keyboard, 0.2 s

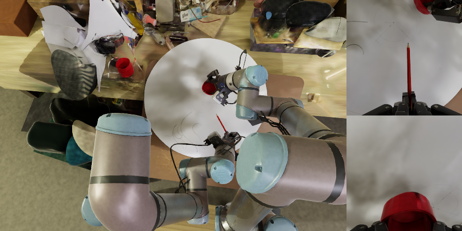R 115 905 491, -47 83 31, 37 50 -78, 53. L 190 948 262, 25 74 63, 76 -55 35, 6. Camera 982, -6 93 36, 100 7 0

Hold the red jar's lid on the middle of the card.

R> d3 r8 w4 z34 L> a1 r8 s1 j1 x6
